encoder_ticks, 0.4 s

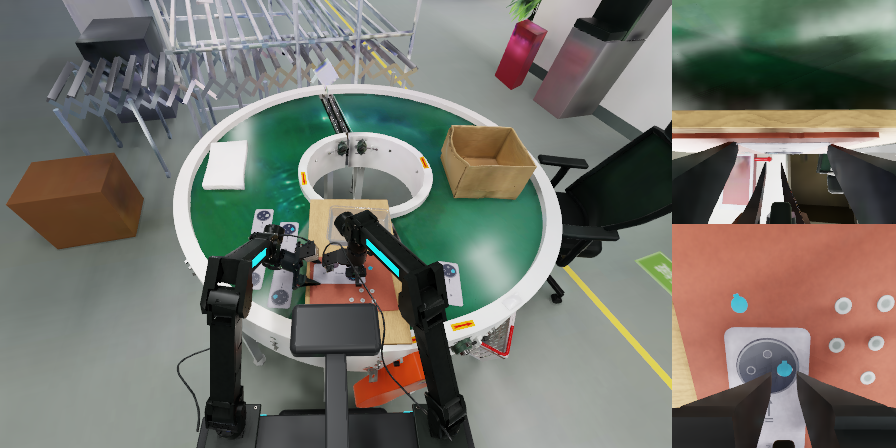R joints 28 129 114 -73 1 -63, 396 -57 87, 1 0 -100, -100 0 -1, 20. L joints -7 126 86 -41 55 78, 411 62 69, 0 -82 -58, 100 0 0, 74. Camera -104 27 922, 64 -2 -76, -1 -100 2
2367,3518,3342,1212,2063,1328,20,1972,3485,3032,1583,2677,2937,74

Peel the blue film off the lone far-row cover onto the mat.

2367,3527,3320,1236,2064,1328,20,1972,3485,3032,1583,2677,2937,58
